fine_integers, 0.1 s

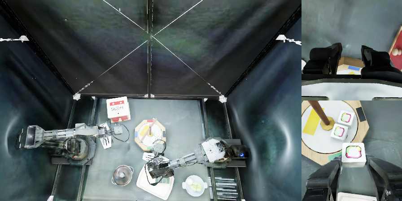R -7 -54 126, 67 -13 -73, -23 -97 -4, 37. L 54 244 157, 6 -18 -98, 95 31 0, 35. Camera -206 -10 1247, 44 0 -90, 2 -100 1
-734,-5376,12637,28568,-3572,11391,3749,5397,24358,15745,17550,24094,-1690,3466

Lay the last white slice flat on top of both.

2319,-5630,12883,26912,-3755,13867,2618,5298,24625,14928,17600,24334,-1438,3426
